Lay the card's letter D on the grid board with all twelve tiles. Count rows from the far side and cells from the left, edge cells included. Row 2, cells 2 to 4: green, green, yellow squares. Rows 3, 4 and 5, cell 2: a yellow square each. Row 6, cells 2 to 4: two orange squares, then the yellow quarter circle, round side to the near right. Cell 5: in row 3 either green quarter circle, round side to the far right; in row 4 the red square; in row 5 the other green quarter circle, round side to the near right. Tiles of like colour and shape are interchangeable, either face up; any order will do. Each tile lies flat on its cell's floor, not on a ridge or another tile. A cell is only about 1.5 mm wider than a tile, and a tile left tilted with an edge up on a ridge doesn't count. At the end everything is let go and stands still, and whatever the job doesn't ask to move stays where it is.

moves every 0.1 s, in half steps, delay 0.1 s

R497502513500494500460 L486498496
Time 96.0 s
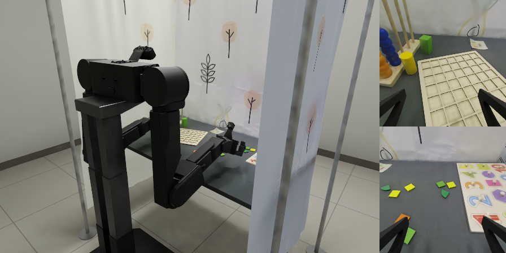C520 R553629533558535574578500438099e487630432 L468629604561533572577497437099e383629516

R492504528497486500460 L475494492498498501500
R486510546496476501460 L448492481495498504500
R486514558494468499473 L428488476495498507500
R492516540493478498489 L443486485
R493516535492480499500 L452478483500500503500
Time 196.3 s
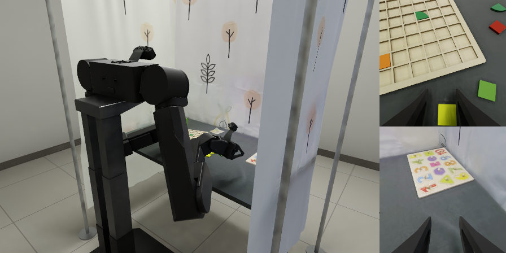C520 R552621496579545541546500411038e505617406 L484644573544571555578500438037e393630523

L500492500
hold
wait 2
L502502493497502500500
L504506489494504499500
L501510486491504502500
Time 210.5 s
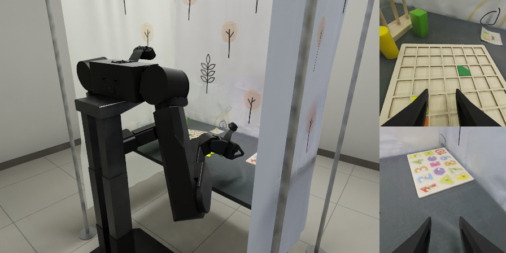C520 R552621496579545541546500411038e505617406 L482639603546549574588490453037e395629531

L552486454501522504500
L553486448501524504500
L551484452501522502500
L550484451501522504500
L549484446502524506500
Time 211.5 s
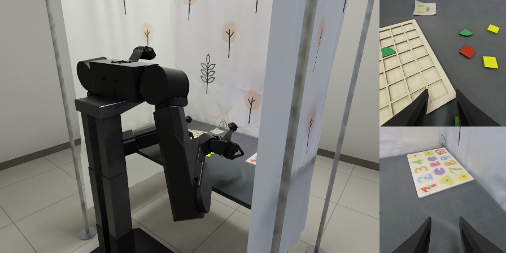C520 R552621496579545541546500411038e505617406 L501641575562560551565498424037e399629532

L519486482501510504500
L511494485498508507500
L509492489499506506500
L509490492499506506500
L510488494500506503500
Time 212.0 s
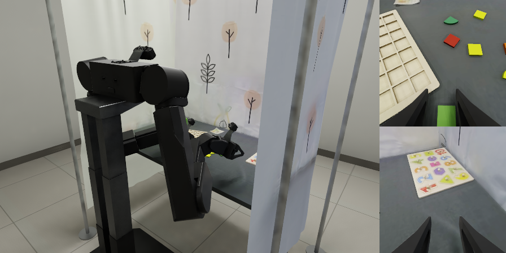C520 R552621496579545541546500411038e505617406 L502644568560566544559500420037e400629532

L513484500
L507488502500502500500
L503494500498502504500
L503494500498502504500
L507490502
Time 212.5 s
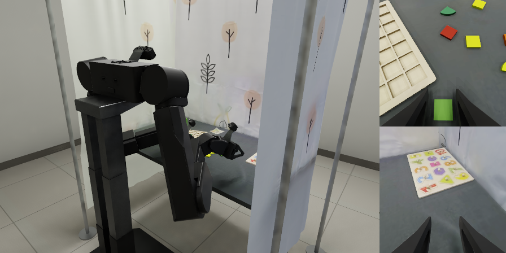C520 R552621496579545541546500411038e505617406 L502645566557571542558500419037e400629532

L509484505
L511484507
L511484507
L511484507
L511484507
L511484507
L507488505
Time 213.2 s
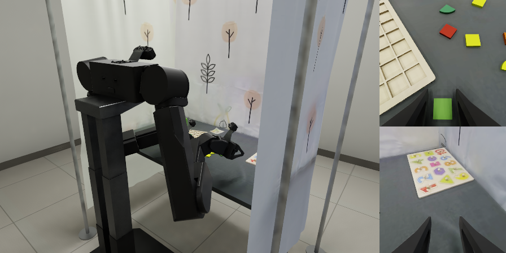C520 R552621496579545541546500411038e505617406 L502645566557571541558500419037e400629533

L503494503
hold
hold
L496504498498500504500
L493508495495500507500
L495508494495500507500
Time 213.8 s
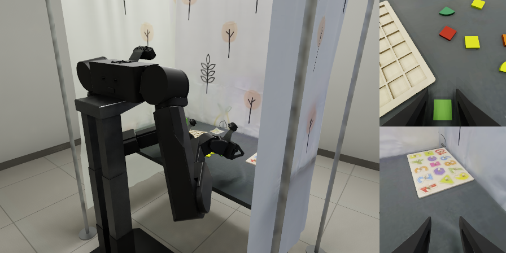C520 R552621496579545541546500411038e505617406 L502645566557572540558501418037e401629533

L495508497495500507500
L496506495495500504500
L496506495495500504500
L493508495497500505500
L495506497497500505500
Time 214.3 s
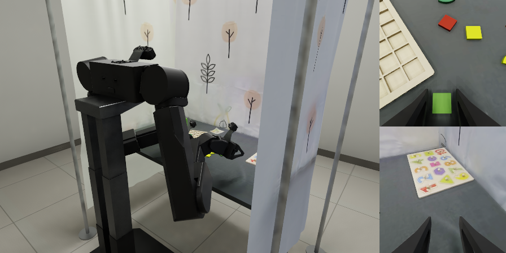C520 R552621496579545541546500411038e505617406 L500646565553576537558500418037e401629533

L496504498497500503480
L498502501498500501480
L498502501500500500490
L498502501500498500495
L498504501500498500495
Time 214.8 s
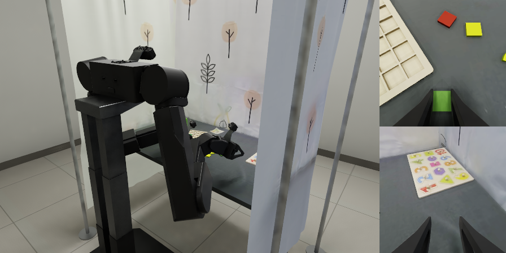C520 R552621496579545541546500411038e505617406 L500647564552577536557500418023e401629533

L498504501500500500495
L504498505503500497505
L511490509506500492500
L518480519513498484500
L525470526518498477500
L519472544519494479500
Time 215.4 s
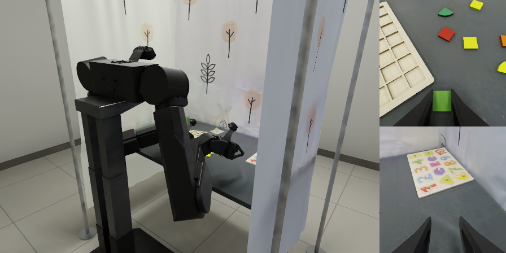C520 R552621496579545541546500411038e505617406 L503643567559569541557500418023e401628534

L511476564520488481500
L502490553512488490500
L489508559507484499500
L484512571508482501500
L481510581507480502500
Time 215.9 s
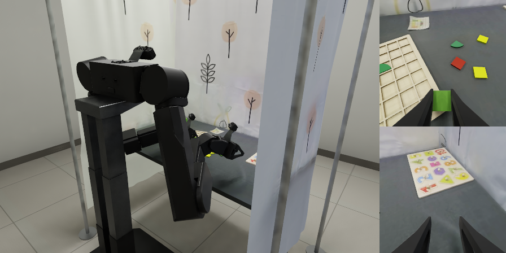C520 R552621496579545541546500411038e505617406 L506637577564554554564502423023e402628535

L478508583507480502500
L473512583507478502500
L469516581507478502500
L467514579505478503500
L464514582507478505500
